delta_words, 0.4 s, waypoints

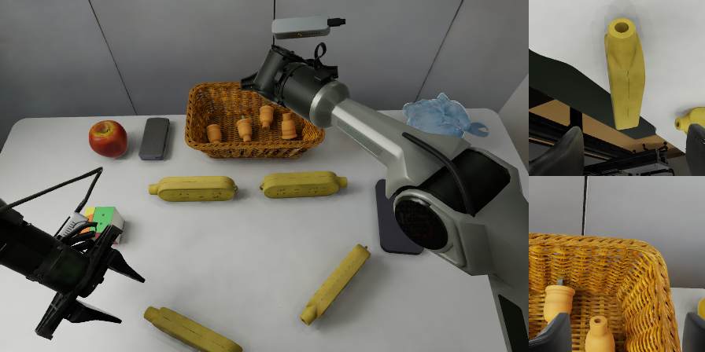R 50 480 537, 13 67 73, 98 -17 -1, 48. L -213 567 156, 61 77 -21, 43 -10 90, 56. Camera 687, 0 83 55, 100 0 0

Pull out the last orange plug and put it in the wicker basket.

R left 2 up 6 near 3 tipaway 0 open 1 L left 3 away 5 tipaway 1 ccw 1 tipleft 1 open 1
